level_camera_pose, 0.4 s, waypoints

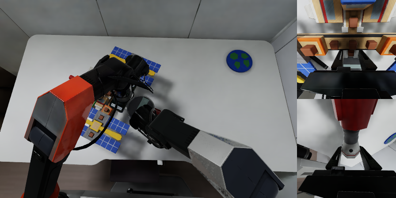R 99 617 98, 34 90 27, 40 -40 83, 50. L -89 616 196, -8 100 4, 43 -1 90, 38. Camera 690, 0 95 32, 100 0 0
R525654275534590527540460583050 L478654299492600504543499590038

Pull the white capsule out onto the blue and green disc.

R528653273533590528540459582007 L479654298493600504544499590001
